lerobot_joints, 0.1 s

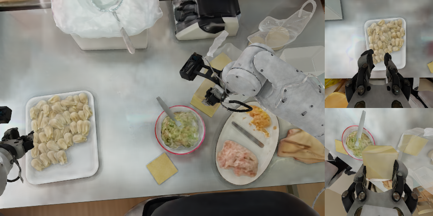R joints -7 -51 16 -91 -13 0 84, 475 -133 206, 15 20 -97, 78 -62 -1, 73. L joints 113 -29 -116 -121 25 15 -59, 389 430 192, 58 0 -82, 0 -100 0, 29. Camera 191 38 1005, 30 -2 -95, -8 -100 0
{"right_j1.pos": -7.0, "right_j2.pos": -51.5, "right_j3.pos": 16.4, "right_j4.pos": -91.5, "right_j5.pos": -13.1, "right_j6.pos": -0.3, "right_j7.pos": 84.4, "right_grip.pos": 61, "left_j1.pos": 113.4, "left_j2.pos": -28.5, "left_j3.pos": -115.7, "left_j4.pos": -121.3, "left_j5.pos": 24.6, "left_j6.pos": 15.2, "left_j7.pos": -59.1, "left_grip.pos": 24}

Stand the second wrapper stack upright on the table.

{"right_j1.pos": -3.2, "right_j2.pos": -58.6, "right_j3.pos": 10.8, "right_j4.pos": -92.0, "right_j5.pos": -11.0, "right_j6.pos": -0.9, "right_j7.pos": 82.5, "right_grip.pos": 50, "left_j1.pos": 113.4, "left_j2.pos": -28.5, "left_j3.pos": -115.7, "left_j4.pos": -121.3, "left_j5.pos": 24.6, "left_j6.pos": 15.2, "left_j7.pos": -59.1, "left_grip.pos": 24}
